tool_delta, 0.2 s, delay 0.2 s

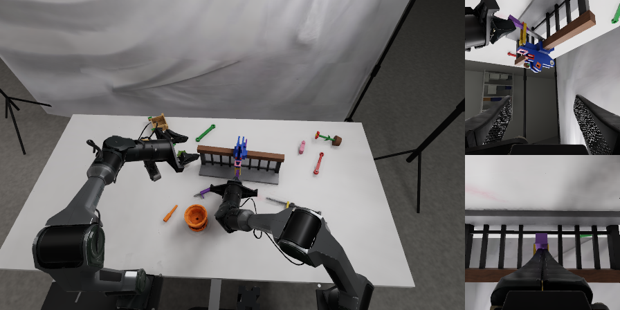R 11 833 468, 11 51 86, -99 0 12, 0. L -137 640 474, 73 52 44, -51 -1 86, 74. Camera 910, 0 82 57, 100 0 0

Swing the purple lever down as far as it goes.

R520499533500500500500 L500500500500500500501
